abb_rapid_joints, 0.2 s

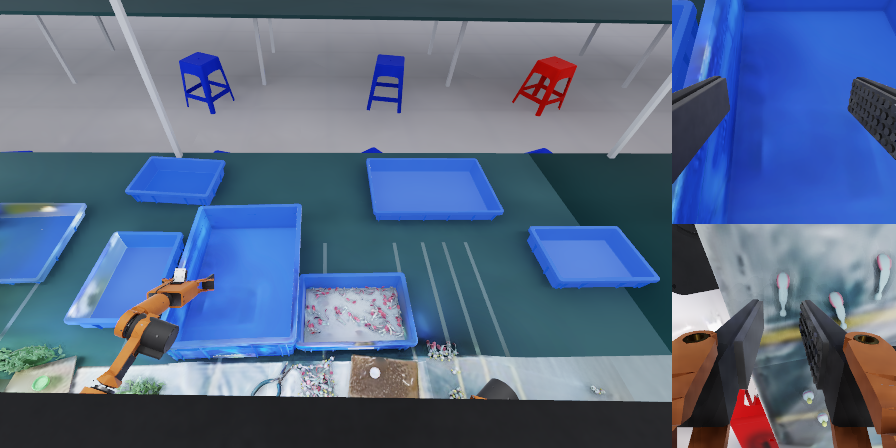R joints 97 -71 -129 -96 20 88 -41, 159 -234 43, 1 1 -100, 98 -19 1, 25. L joints -80 -89 104 -100 16 44 -21, 559 386 166, 75 0 -66, 0 -100 1, 73. Torso joints 160. Base. Camera 52 -2 971, 67 -1 -74, 1 -100 2
T_ROB_R: MoveAbsJ [97.2,-70.5,-128.6,-95.6,19.7,88.5,-40.9], vmax, fine, tool0;
T_ROB_R: g_MoveTo 24.9;
T_ROB_L: MoveAbsJ [-80.3,-89.2,104.1,-100.4,16.3,44.2,-20.8], vmax, fine, tool0;
T_ROB_L: g_MoveTo 72.6;
Set_torso [159.7];
Set_base [0.0,0.0,0.0];

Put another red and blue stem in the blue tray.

T_ROB_R: MoveAbsJ [97.3,-70.9,-129.1,-93.9,19.5,87.0,-41.0], vmax, fine, tool0;
T_ROB_R: g_MoveTo 26.1;
Set_base [-0.1,-0.1,0.0];
